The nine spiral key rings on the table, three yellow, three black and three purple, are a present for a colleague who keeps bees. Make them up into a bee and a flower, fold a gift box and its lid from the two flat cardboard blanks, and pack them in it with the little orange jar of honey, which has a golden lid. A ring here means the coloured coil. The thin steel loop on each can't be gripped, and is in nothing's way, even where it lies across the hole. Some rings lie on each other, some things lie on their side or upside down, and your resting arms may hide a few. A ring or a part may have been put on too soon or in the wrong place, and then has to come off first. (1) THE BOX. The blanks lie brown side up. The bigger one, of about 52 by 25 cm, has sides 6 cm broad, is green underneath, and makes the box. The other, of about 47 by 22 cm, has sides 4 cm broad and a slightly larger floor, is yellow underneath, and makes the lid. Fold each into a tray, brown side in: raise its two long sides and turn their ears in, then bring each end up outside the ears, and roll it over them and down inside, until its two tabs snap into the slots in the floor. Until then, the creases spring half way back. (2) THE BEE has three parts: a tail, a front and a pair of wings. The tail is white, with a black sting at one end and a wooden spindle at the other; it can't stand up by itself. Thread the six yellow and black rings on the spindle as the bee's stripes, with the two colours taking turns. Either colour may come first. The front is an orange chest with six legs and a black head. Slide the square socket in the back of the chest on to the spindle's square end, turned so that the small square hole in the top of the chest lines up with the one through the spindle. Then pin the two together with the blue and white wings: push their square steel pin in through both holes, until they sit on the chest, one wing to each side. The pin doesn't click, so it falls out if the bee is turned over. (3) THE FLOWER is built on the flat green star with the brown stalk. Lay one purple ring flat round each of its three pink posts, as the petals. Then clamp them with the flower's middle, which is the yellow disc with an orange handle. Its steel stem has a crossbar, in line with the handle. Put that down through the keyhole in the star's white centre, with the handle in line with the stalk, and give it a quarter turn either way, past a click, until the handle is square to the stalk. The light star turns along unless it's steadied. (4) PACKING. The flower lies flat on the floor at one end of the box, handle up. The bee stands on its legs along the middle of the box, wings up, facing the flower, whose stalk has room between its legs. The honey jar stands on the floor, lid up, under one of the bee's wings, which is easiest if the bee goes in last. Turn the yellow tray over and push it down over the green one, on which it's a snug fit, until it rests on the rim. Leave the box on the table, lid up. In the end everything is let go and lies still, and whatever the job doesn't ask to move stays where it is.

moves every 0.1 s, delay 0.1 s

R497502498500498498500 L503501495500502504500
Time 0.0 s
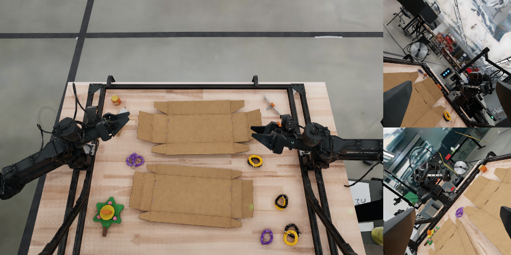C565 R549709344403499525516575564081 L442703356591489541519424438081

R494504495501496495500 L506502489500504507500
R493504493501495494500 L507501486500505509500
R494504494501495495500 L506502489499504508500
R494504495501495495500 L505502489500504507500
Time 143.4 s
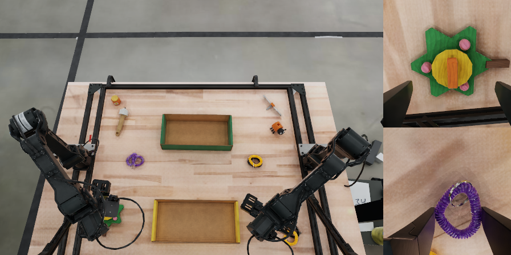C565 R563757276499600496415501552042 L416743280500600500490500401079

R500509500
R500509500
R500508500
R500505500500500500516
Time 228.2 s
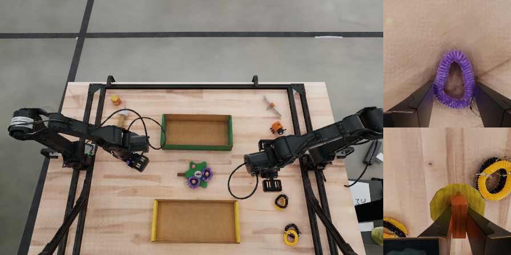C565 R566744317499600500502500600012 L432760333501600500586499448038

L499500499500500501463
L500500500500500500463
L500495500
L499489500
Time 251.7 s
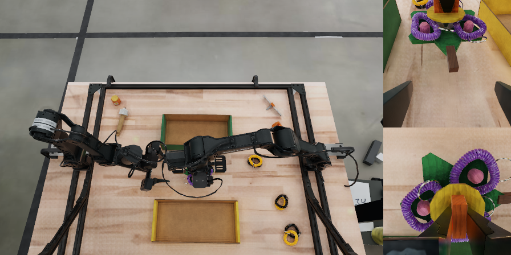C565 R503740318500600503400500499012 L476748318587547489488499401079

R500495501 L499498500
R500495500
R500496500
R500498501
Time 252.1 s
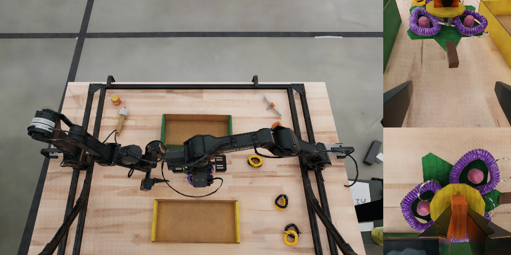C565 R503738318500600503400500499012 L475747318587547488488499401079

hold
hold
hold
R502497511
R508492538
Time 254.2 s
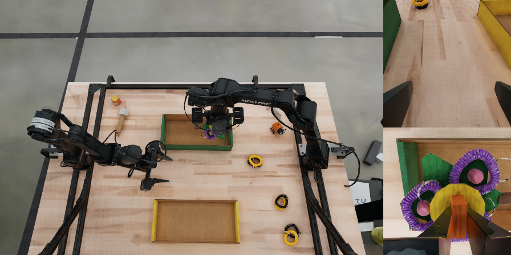C565 R521735361501600503400501501012 L475747318587547488488499401079

R500538501
R500523501
R500523500
R499528500
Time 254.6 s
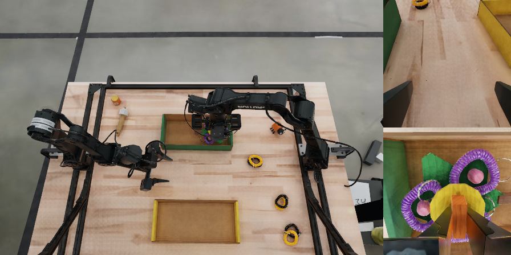C565 R521746361501600503400501502012 L475747318587547488488499401079

R500525500
R500514500
R500507500
R499504500500500500516
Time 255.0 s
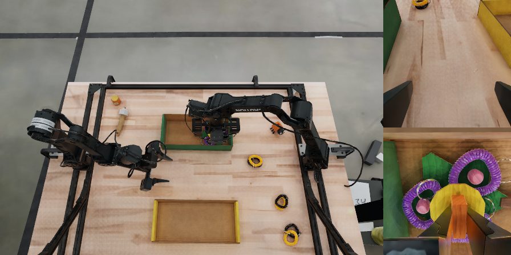C565 R521754361501600503400501502012 L475747318587547488488499401079

R500501500500500500516
R500500500500500500513
hold
hold
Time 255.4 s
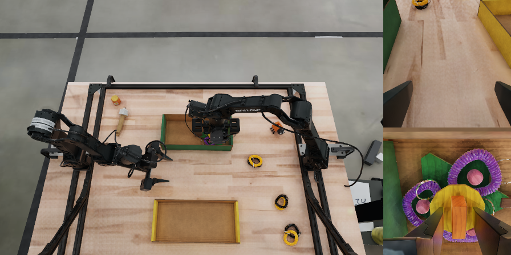C565 R521754361501600503400500502026 L475747318587547488488499401079

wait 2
R500489500
R500477499
R500472499500500500540
R500474499500500500540
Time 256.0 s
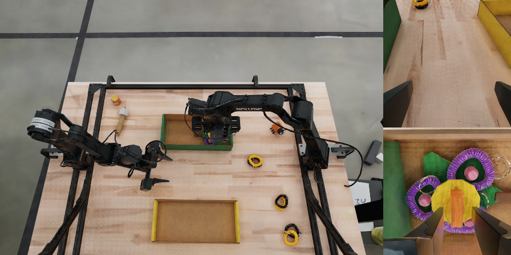C565 R521747361501600503400501502038 L475747318587547488488499401079

R500485500500500500540
R500495500500500500522
R500500501500500500510
hold
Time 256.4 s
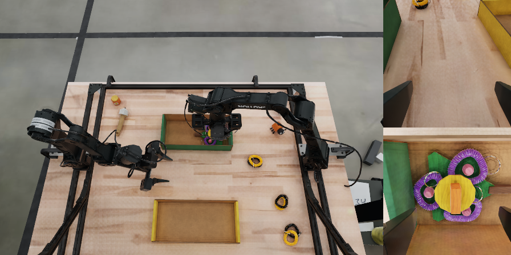C565 R521744361501600503400501502080 L475747318587547488488499401079

hold
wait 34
R503496498500502500500 L495498504501503501500
R505493496500503500500 L491496506503506502500
R506492496499503500500 L490495507503507502500
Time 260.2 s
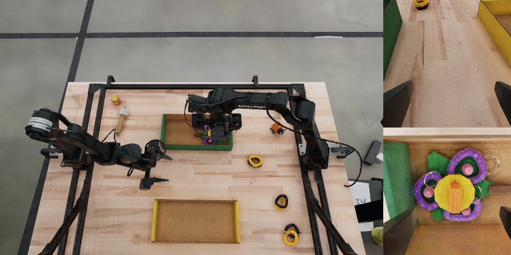C565 R521742361500600503400500504080 L474746320587548486484500401079

R507493495499503500500 L489496506503507502500
R508494494499503500500 L489496508503507502500
R508494495499503500500 L489496508503507502500
R507495495499503500500 L489496508503508502500
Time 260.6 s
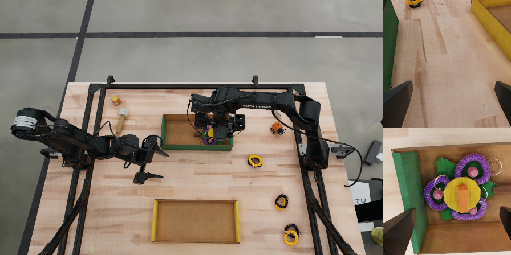C565 R524739359501600502400500507080 L470744323584551480475503403079

R508496495500503500500 L489497508503508502500
R507496495500503500500 L489496509503508502500
R506497496 L491497507503507502500
R507497495499502500500 L491497507503507502500
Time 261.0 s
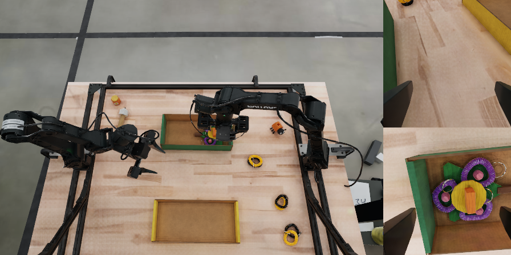C565 R527738357500600501401500511080 L465743326579555474465506407079

R508497495499503500500 L491497508503507501500
R509498494499504500500 L489498510503508502500
R505499496 L494498506502505501500
R507499496500502500500 L494499506502505501500
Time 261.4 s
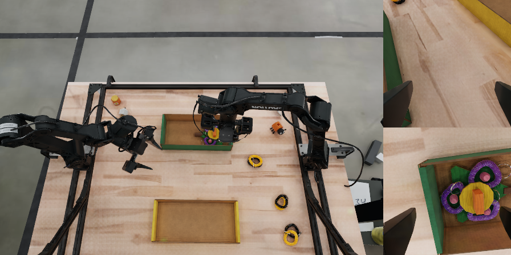C565 R530737355501600500401501515080 L461743329575557468456509411079

R509499494499503500500 L492499507503507502500
R508499494 L492498508503506502500
R508500493499503500500 L492498508503506501500
R511500492499504500500 L491499510502507502500
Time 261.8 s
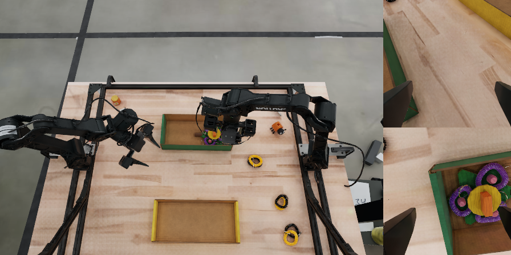C565 R533736353501600499402501518080 L459742332572560465450509414079

R509500494499503500500 L494499507502506501500
R508501495500503500500 L494500507502505501500
R509501494500503500500 L492500509502506502500
R509501493 L492499510503507502500
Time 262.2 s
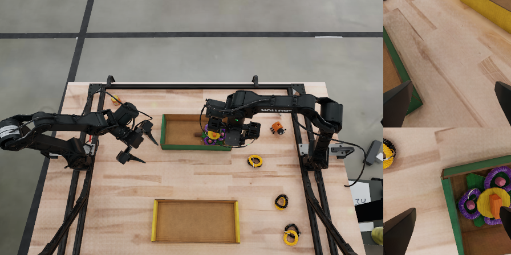C565 R537736350501600499403501523080 L456742336567563460442511419079

R508501494499503500500 L492500509503507502500
R508502495499503501500 L491501510503507502500
R508502494499503501500 L490501511503508502500
R506502495 L493500508503507502500
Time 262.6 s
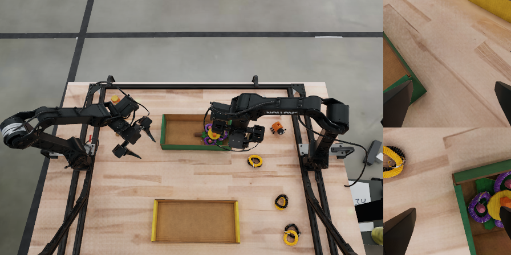C565 R540737348500600498404500527080 L452742339561566457434513426079

R506502496500502500500 L493500509503506502500
R506502496 L492501511503507502500
R507502495499503500500 L490502512503508502500
R507503495 L491502512503508502500
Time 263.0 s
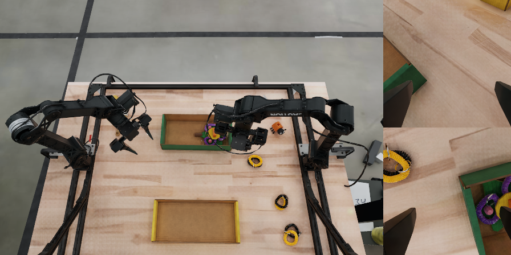C565 R542737346500600497404500529080 L449742343555570453426514434079

R505502497 L494501508502505501500
R505502497500502500500 L494501508502505501500
R506502496 L493502509503506502500
R507503494500502500500 L491502512504508503500
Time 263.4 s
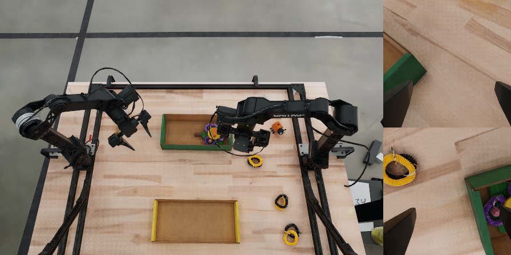C565 R545738345500600497405501532080 L446743347549572451421514440079

R507503495499502500500 L490502512503508503500
R505503496 L493501509502506501500
R505503497500502500500 L494502508502506501500
R505503496500502500500 L493502510503507502500
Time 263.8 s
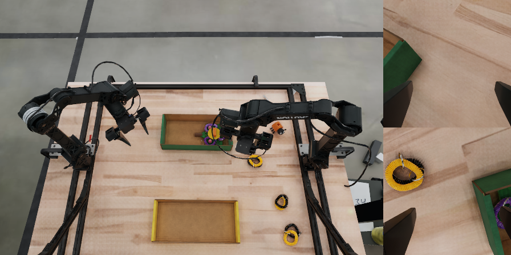C565 R547739343499600496406501534080 L443744351543575450415514448079

R506503496 L492502513504507503500
R506503496500502500500 L491502512503508503500
R505502497 L494502509502505502500
R504502497499502500500 L494502509503506501500
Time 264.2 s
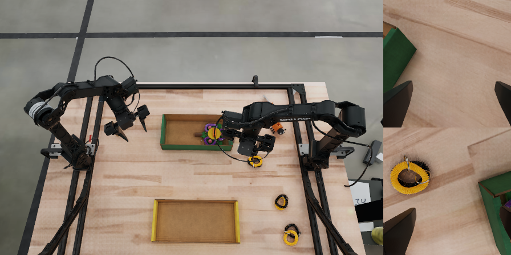C565 R549740341499600496407501536080 L440745355535579449410513458079

R504502497 L492503510503507502500
R505503497499502500500 L491502513503508502500
R505503497 L491502513503508502500
R504502498 L494502509502506502500
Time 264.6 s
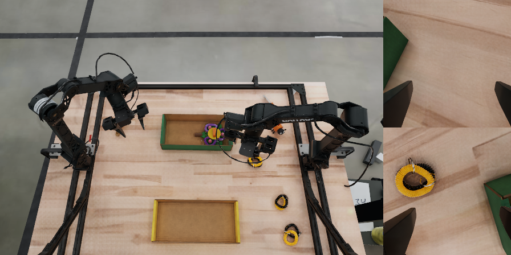C565 R551741340499600495408501538080 L437746360528581449406512467079

R504503497500502500500 L494502509502505502500
R505503496 L492502511503506502500
R506504496500502500500 L491503512504508502500
R506503496499502500500 L491503512503509502500
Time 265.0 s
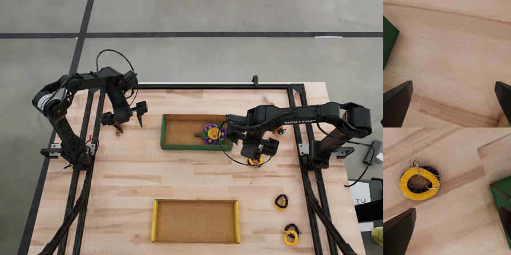C565 R553742339499600495408501540080 L434746364521584450403511476079

R504502497 L494502508502506502500
R505503497500502500500 L494501509502505502500
R506504496500502500500 L492502511503506502500
R507505495499503500500 L491502513503508503500
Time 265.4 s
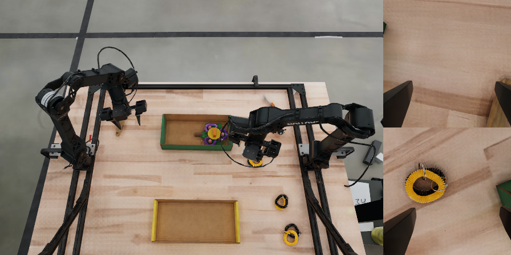C565 R555743338499600494409501542080 L431747367515586451401508485079

R507504495 L491502512503508503500
R505503496 L494501509503506501500
R504503497500502500500 L494501508502505501500
R504504497 L493501508502505502500
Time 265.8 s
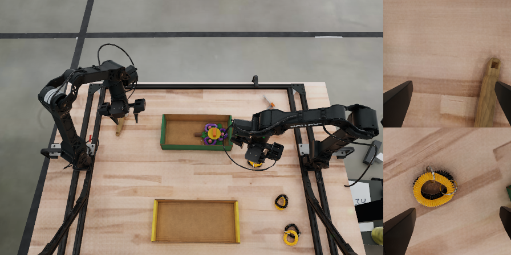C565 R557744336498600494410501544080 L428748371508588454400506495079

R505504496500502500500 L493501509502506502500
R505503496500502500500 L494502508502506502500
R505503497 L495501508502505501500
R504503498499502500500 L495501507502504501500
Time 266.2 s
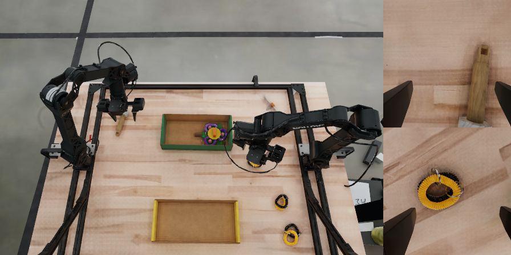C565 R559746335498600494412501547080 L425748374502590456400504503079

R503502498 L496500505502503501500
R503502498 L496501504501503501500
R503502498 L497501505501503501500
R503502498500501500500 L497500505501503501500
